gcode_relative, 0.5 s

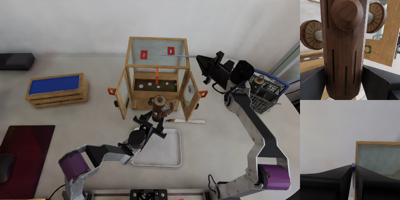R 504 -212 369, 82 57 -1, 0 -1 -100, 6. L 347 -50 164, 84 -54 -4, -54 -84 -2, 51. Camera 5 1 848, 52 -1 -85, -1 -100 1

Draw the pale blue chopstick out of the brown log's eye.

T1 G91 G1 X0.0 Y0.0 Z0.0 A0.0 B0.0 C0.0 S0.0
T2 G91 G1 X-5.0 Y2.4 Z-0.2 A0.0 B0.0 C0.0 S10.3
